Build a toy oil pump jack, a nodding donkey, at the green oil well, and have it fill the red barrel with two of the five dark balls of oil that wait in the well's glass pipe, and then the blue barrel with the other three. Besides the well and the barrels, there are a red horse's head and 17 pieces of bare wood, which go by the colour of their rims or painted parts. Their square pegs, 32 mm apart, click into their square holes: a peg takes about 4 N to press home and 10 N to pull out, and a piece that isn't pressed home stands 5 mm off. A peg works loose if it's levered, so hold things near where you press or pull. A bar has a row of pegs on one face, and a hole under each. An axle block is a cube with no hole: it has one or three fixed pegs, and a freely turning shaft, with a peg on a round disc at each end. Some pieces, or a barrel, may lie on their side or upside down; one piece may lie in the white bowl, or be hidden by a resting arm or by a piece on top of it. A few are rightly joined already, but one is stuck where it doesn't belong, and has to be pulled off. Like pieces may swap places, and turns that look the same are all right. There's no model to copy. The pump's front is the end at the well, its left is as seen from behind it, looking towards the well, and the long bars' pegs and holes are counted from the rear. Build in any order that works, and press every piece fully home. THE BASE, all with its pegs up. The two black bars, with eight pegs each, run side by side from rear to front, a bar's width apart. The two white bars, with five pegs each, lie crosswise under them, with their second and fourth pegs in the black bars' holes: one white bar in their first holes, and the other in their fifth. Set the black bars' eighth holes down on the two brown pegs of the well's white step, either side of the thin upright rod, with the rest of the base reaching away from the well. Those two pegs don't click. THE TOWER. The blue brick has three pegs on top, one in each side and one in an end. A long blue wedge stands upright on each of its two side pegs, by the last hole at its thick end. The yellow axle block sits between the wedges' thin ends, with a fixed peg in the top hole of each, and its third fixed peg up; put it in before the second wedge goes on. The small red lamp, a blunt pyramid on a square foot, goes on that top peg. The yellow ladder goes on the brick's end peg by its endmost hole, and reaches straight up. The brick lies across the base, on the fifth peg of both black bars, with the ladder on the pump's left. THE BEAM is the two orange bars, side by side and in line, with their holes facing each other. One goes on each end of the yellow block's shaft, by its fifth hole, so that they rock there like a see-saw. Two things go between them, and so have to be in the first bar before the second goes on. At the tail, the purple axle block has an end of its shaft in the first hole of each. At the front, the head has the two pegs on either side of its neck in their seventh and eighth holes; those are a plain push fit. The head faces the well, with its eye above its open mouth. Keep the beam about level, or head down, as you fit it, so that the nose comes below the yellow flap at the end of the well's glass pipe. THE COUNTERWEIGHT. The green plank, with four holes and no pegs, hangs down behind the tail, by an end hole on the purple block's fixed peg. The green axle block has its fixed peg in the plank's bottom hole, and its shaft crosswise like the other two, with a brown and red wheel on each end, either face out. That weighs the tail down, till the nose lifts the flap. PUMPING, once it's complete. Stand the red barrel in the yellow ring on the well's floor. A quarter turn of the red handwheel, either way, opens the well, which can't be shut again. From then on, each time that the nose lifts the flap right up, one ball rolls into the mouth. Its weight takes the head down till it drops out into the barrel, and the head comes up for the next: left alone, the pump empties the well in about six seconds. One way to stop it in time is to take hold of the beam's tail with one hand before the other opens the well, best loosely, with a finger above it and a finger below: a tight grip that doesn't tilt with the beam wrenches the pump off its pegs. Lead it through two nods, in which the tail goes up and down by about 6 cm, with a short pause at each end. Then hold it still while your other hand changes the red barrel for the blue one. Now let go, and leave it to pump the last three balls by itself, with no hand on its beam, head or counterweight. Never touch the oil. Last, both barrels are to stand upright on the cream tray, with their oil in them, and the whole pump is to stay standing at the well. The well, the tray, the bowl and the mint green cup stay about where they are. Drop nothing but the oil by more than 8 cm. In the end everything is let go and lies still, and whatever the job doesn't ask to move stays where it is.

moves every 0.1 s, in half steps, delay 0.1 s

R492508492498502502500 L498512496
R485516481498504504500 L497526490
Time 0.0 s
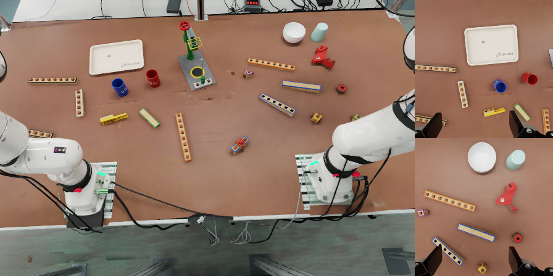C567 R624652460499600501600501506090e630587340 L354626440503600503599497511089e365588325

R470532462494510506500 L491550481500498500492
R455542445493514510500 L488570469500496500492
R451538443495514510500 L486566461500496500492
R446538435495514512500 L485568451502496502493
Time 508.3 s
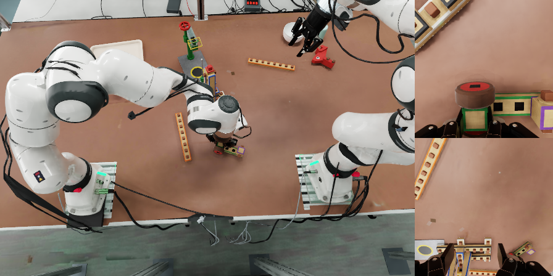C567 R585682423468593483535495407063e617586319 L512748344499600500595501468032e419611332

L498498498500500498511
L498498498500500498511
L498498498500500498506
hold
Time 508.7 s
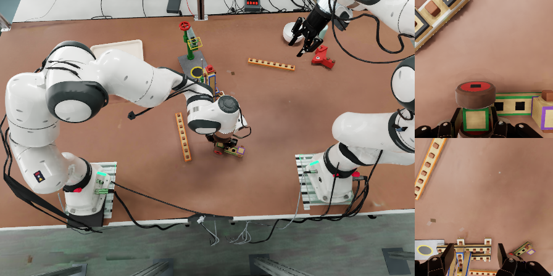C567 R585682423468593483535495407063e617586319 L512749344498600499595501468043e419611332

L502496500
L504496500
L504496500
L504498500
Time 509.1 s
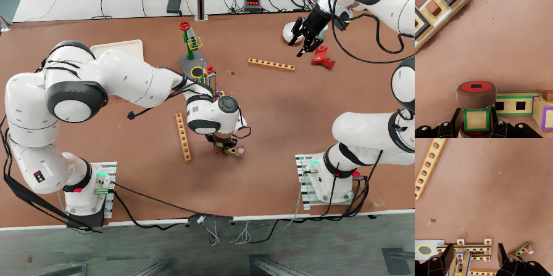C567 R585682423468593483535495407063e617586319 L512748344498600500595501468043e419610332

hold
hold
hold
hold
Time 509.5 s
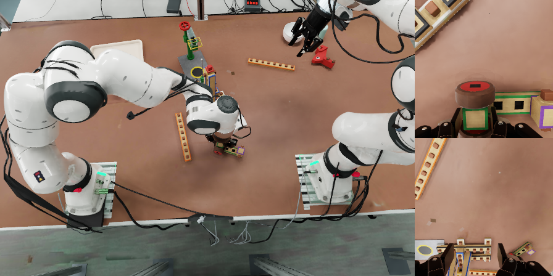C567 R585682423468593483535495407063e617586319 L512748344499600500595501467043e419610332

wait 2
L502494504
L502488506
L504470506
L504454508
L500438504
L494428502
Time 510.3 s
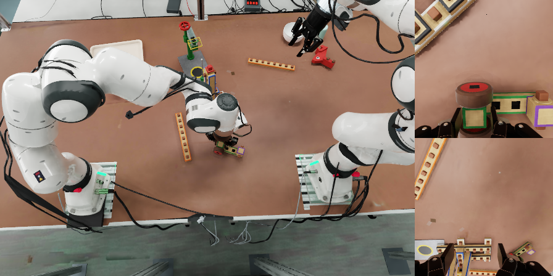C567 R585682423468593483535495407063e617586319 L513745345501600500595499468043e418609332

L476434501502494504500
L458446500502488504500
L430470500500476504511
L406490499500468504511
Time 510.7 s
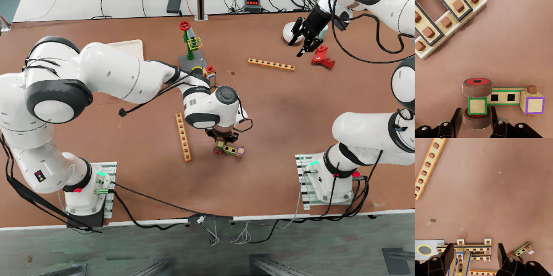C567 R585682423468593483535495407063e617586319 L511736345501600500596499471043e413604329

L416500499502470502511
L414506499502468500500
L412508499502464500500
L420506499502466500500
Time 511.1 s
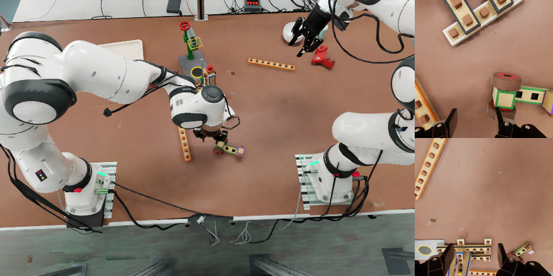C567 R585682423468593483535495407063e617586319 L499736345500600499599500485054e407599326

L416504501504464500500
L416502503504464500500
L422500501504466500500
L430500502504470498500
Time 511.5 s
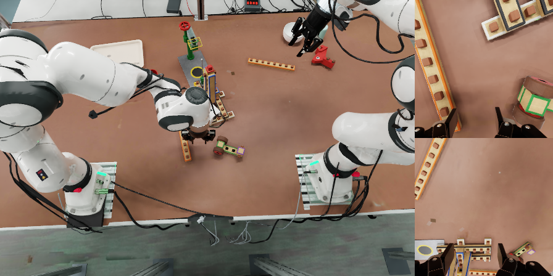C567 R585682423468593483535495407063e617586319 L487739345499600499600501501054e401595323

L442498501504474498500
L452496501504476498500
L462496500502480500500
L472494500502484500500
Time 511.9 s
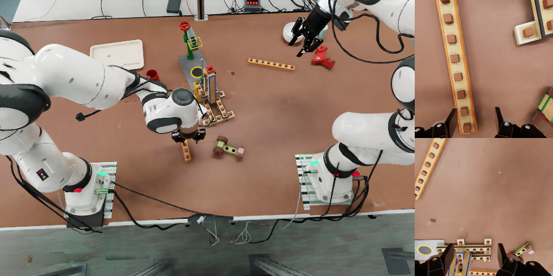C567 R585682423468593483535495407063e617586319 L477740345500600499599500513054e397593320

L480492501502486500500
L486492503502488498500
L486494503502488498500
L484494503502488498500
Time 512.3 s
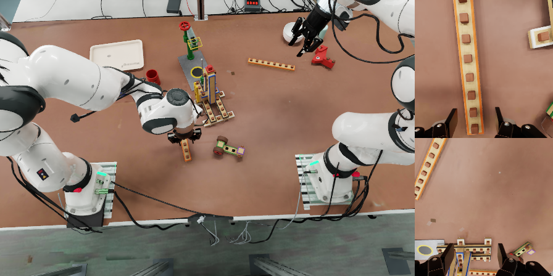C567 R585682423468593483535496407063e617586319 L474740345500600499598500518054e395592319

L484494501502488500500
L490492501504492500500
L496490502504494500500
L502490502
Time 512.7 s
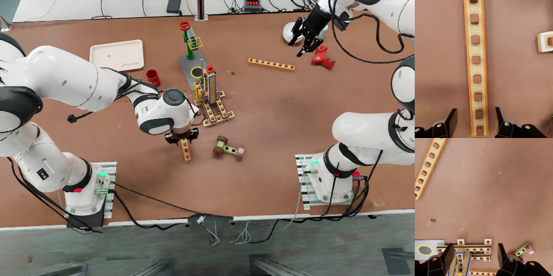C567 R585682423468593483535496407063e617586319 L471741345500600499598501522054e394591318

L504490502
L504490502
L504490502
L504492500
